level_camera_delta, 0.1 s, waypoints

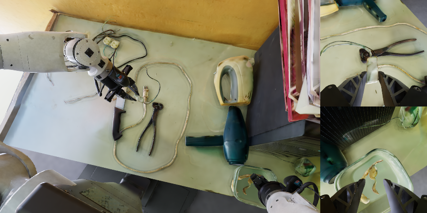R 338 728 -76, 21 95 22, 71 1 -70, 34. L -100 740 241, 53 79 -31, -50 0 -86, 19. Camera 842, 0 97 26, 100 0 0

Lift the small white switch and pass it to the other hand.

R500500500500501500501 L509499500500500500481
